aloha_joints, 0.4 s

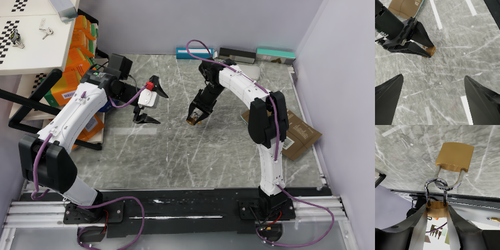R joints 25 123 106 -72 -26 54, 323 -47 117, -17 40 -90, -50 -82 -27, 29. L joints -21 88 82 -58 61 82, 275 66 252, -11 -90 -43, -90 27 -34, 88. Camera -202 26 943, 51 -5 -86, -3 -100 4
[-0.372, 1.537, 1.433, -1.008, 1.065, 1.426, 0.99, 0.439, 2.145, 1.848, -1.264, -0.446, 0.943, 0.33]

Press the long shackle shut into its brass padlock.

[-0.371, 1.537, 1.433, -1.008, 1.066, 1.426, 1.00, 0.458, 2.304, 2.020, -1.586, -0.348, 0.943, 0.00]
